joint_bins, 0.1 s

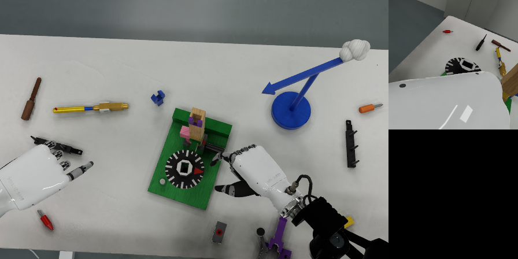R joints 38 -37 25 112 -95 -10 -16, 351 -25 135, -12 89 -45, 92 27 28, 41, tips -42 124 185, -41 182 195, -48 131 147, -67 136 137, -87 143 129. L joints -52 95 -15 -118 113 27 -20, 317 244 226, 23 -27 -93, 49 -80 35, 90, tips 16 84 193, 13 196 195, 28 130 154, 49 134 148, 71 139 144. Camera 195 9 956, 30 2 -96, 6 -100 0

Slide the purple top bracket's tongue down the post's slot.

134 121 126 128 122 135 139 131 128 128 128 128 128 128 128 128 128 128 128 128 128 128 128 128 128 128 128 128 128 128 241 128 128 128 128 128 128 128 128 128 128 128 128 128 128 128
